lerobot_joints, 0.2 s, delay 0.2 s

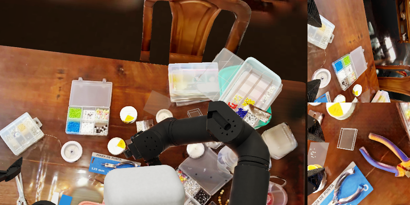R joints 87 -174 -52 -95 44 -17 41, 368 68 40, 21 18 -96, -64 77 0, 49. L joints 33 8 61 -139 1 45 -77, 265 449 221, 75 -30 -59, -36 -93 2, 92. Camera -29 -44 1565, 35 4 -93, 12 -99 0
{"right_j1.pos": 86.6, "right_j2.pos": -174.1, "right_j3.pos": -51.7, "right_j4.pos": -94.9, "right_j5.pos": 43.7, "right_j6.pos": -17.3, "right_j7.pos": 40.9, "right_grip.pos": 53, "left_j1.pos": 32.9, "left_j2.pos": 7.6, "left_j3.pos": 60.6, "left_j4.pos": -139.0, "left_j5.pos": 0.8, "left_j6.pos": 44.9, "left_j7.pos": -76.7, "left_grip.pos": 100}

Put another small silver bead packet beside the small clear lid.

{"right_j1.pos": 86.7, "right_j2.pos": -174.2, "right_j3.pos": -51.4, "right_j4.pos": -94.8, "right_j5.pos": 43.8, "right_j6.pos": -17.3, "right_j7.pos": 40.8, "right_grip.pos": 46, "left_j1.pos": 32.9, "left_j2.pos": 7.6, "left_j3.pos": 60.6, "left_j4.pos": -139.0, "left_j5.pos": 0.8, "left_j6.pos": 44.9, "left_j7.pos": -76.7, "left_grip.pos": 100}
